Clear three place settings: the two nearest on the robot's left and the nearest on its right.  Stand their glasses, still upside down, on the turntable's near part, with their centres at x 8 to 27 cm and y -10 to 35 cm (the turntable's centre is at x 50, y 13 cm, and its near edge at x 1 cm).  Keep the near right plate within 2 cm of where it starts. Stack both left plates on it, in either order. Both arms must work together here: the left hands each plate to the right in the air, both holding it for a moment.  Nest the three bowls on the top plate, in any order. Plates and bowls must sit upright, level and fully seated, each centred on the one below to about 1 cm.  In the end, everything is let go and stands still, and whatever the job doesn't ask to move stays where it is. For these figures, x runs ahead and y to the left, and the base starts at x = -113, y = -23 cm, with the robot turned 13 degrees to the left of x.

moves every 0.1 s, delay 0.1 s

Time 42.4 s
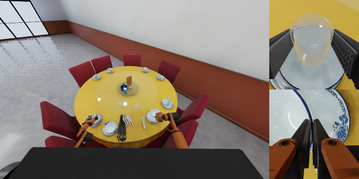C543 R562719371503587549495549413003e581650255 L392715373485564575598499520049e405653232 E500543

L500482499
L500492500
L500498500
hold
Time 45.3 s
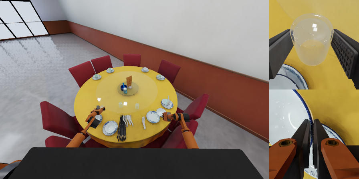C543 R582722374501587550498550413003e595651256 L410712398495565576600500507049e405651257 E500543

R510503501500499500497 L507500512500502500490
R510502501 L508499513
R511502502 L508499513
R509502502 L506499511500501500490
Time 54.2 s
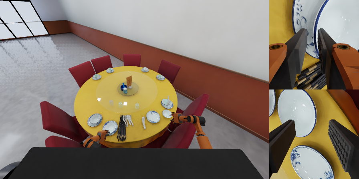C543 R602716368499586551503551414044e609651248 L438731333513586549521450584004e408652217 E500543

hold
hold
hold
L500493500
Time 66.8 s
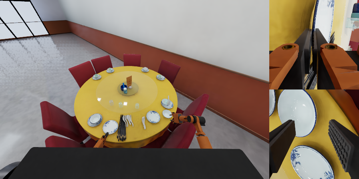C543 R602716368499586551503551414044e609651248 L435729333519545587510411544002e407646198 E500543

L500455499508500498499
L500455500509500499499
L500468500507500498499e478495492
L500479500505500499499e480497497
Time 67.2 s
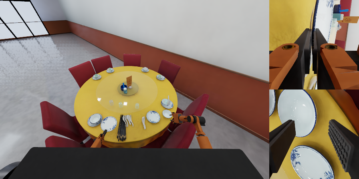C543 R602716368499586551503551414044e609651248 L435713332520534592508406533002e404643192 E500543

L500490500
L500498500
hold
hold
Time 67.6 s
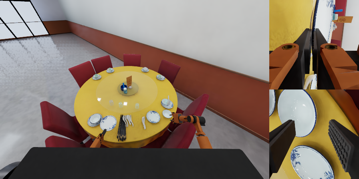C543 R602716368499586551503551414044e609651248 L435710332520532592508405531002e399643193 E500543

hold
L505499503500501499499e499502503
L518498511501504497499e496506513
L535495522502508495499e494512527
L551493531503512495499e492516540
L561491536503515494499e490518551
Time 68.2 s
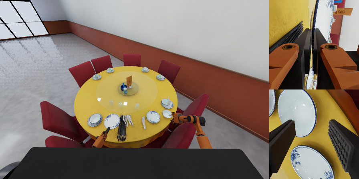C543 R602716368499586551503551414044e609651248 L449709340532529590504404529002e397647203 E500543

L566490536503518495499e488516559
L566489534503519497499e487513565
L562491531503519500499e487508569
L554494529502519502499e487503570
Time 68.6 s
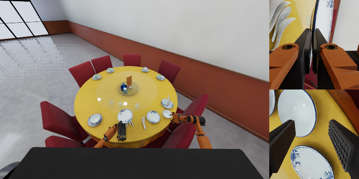C543 R602716368499586551503551414044e609651248 L477705353557524579505403525002e392652228 E500543

L543498526501518504499e488498568
L532501524501516507499e489493563
L521504522501513508499e490490555
L512504519501509508499e492489545
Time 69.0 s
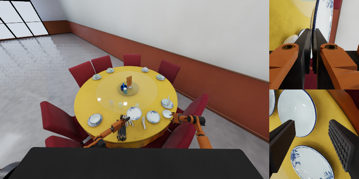C543 R602716368499586551503551414044e609651248 L492706363572528564518404523002e388650252 E500543

L506503515501507506499e494491533
L503501509500504502499e497494519
L501500504502502503499e499498507
hold
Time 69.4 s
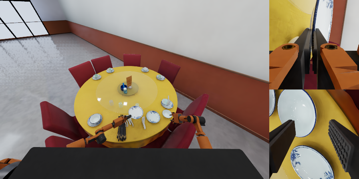C543 R602717368499586551503551414044e609651248 L493707367574533559525405520002e386647263 E500543

hold
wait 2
R498501500e499501499
R494503502503500498500e498502495
R487504504507499496500e496503488
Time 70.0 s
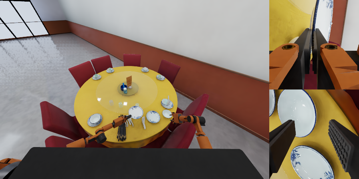C543 R601717368501585553502553415044e609652247 L493707367574533559525405521002e386647263 E500543

R478504505510498495500e494504483
R467502505513496496500e493504479
R454498503516494497500e492504475
R441494498517492499500e491503473
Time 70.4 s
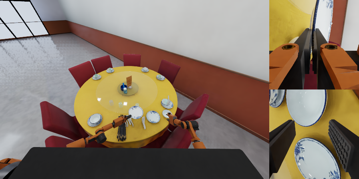C543 R588717371503573568510567427044e606653239 L493707367574533559525405521002e386647263 E500543

R429488493518489501500e491502473
R418483485518486503500e491501472
R412479476517485506500e492500473
R411477469516485508500e493500475
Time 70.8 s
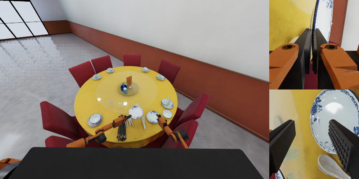C543 R550709364482550585517587453044e602653227 L493707367574533559525405521002e386647263 E500543

R417476465513485508500e493499478
R429478465510486508500e494499481
R447482470507489507500e496499486
R469490481504494504500e498499492
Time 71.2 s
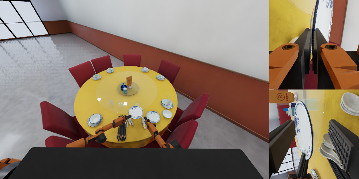C543 R525701352464536586516593468044e600653221 L493707367574533559525405521002e386647263 E500543

R488497492502498502500e499500497
R497499499
hold
hold
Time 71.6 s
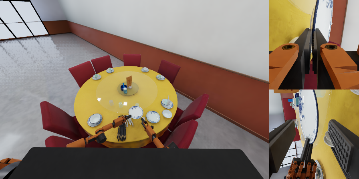C543 R521700350461534586515594470044e600653220 L493707367574533559525405521002e386647263 E500543

hold
R497503504500500500491
R494507507500500501491
R493507509501500501483
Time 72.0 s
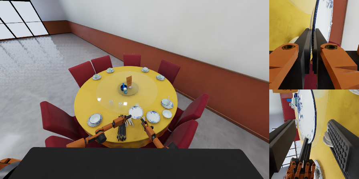C543 R520702351461534586514594469035e599653220 L493707367574533559525405521002e386647263 E500543

R496504506501500500491
R496503506500500500495
R496504507
R496504507501500501500
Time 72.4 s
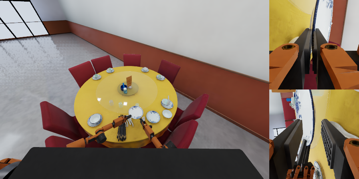C543 R518704354461533586514594470025e595654223 L493707367574533559525405521002e386647263 E500543

R496504506
R496504505
R497503505
R497503505
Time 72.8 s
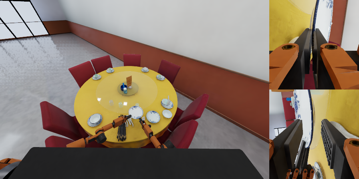C543 R517705356461532586513595471025e593654225 L493707367574533559525405521002e386647263 E500543

R497502504
R497502504
R498502504501500501500
R498502504
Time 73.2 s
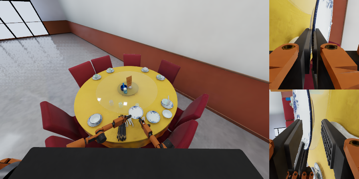C543 R516706358460531586513595471025e591654226 L493707367574533559525405521002e386647263 E500543

R498502504
R498501504
R498501504
R498502504
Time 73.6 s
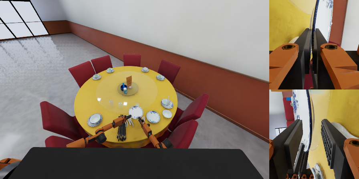C543 R515707359460531586512595471025e590654228 L493707367574533559525405521002e386647263 E500543

R498502505
R498501505
R498501504
R499501501500500500491
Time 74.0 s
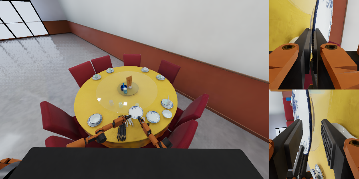C543 R514708361460531586512595471024e589654229 L493707367574533559525405521002e386647263 E500543

R499500500500500500491
R500500500500500500485
R500500500500500500488
R500500500500500500490
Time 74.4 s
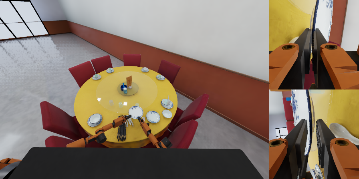C543 R514708361460531586512595471003e588654230 L493707367574533559525405521002e386647263 E500543

hold
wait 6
L500500500500500500535
L500501500500500500535
L500500500500500500528
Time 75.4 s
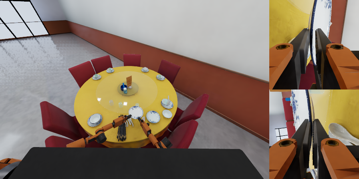C543 R514709361461532586512595471003e588654230 L493706367574532559525405521027e386647263 E500543

L500500500500500500510
hold
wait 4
L496499497
L492497493
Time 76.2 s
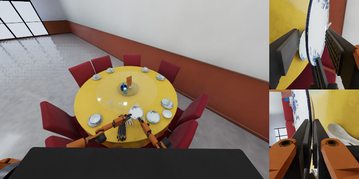C543 R514709361461532586512595471003e589654230 L494705367574531559524405520035e385647263 E500543

L492498494
L487491489
L480481484
L484483488
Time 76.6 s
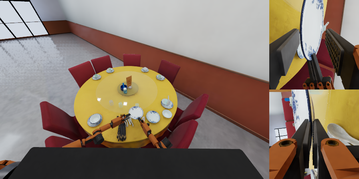C543 R514709361461532586512595471003e589654230 L488700363574531560524405520035e380647259 E500543

L492487494
L497494497
L498499499
hold
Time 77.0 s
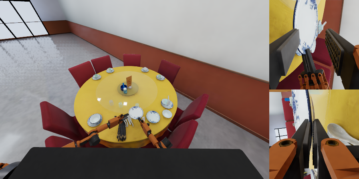C543 R514709361461532586512595471003e589654230 L486696361574531560524405520035e376646255 E500543

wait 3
Re501500501
R500500502e499500501
R500499503500501502498e495500500
R501498505501503503498e490499498
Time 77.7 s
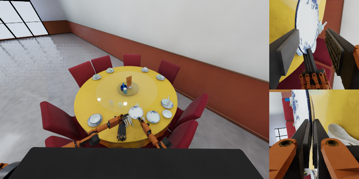C543 R514708362461531586511595471003e587654230 L486696361574531560524405520035e376646255 E500543

R504497506502504504498e487499497
R507497508501506505498e488498498
R514498510502508504498e486498498
R520499511502511505498e484497498
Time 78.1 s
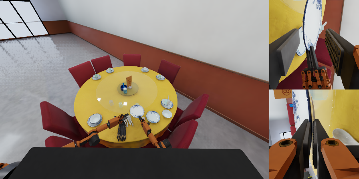C543 R518707365467526590505596474003e582653229 L486696361574531560524405520035e376646255 E500543

R527502510501513504498e484497498
R533506508500514503498e484497497
R539511505499516501498e484496497
R542515501498517499498e484496498
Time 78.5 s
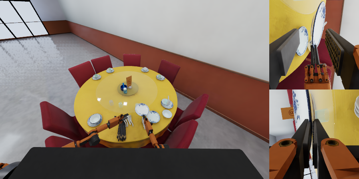C543 R532709369485525596498597475003e575651228 L486696361574531560524405520035e376646255 E500543

R543519496496517499498e485496498
R542522492495515498498e487496498
R537522489495514498498e488497498
R531521488495511497498e490497499
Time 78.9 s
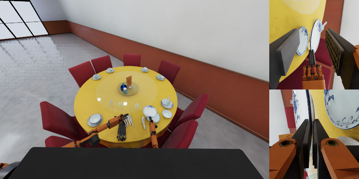C543 R550717366509531595495595470003e570650227 L486696361574531560524405520035e376646255 E500543

R523517489495508498498e493498499
R513510492497505499498e496499499
R504504497e498500500
hold
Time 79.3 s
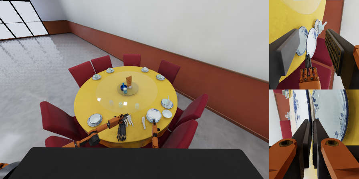C543 R556722362516535592494594466003e568649227 L486696361574531560524405520035e376646255 E500543

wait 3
L499502500e501501499
L495505503498498501500e502502497
L488508506494495503500e505503493
L481512508492493504500e506504491
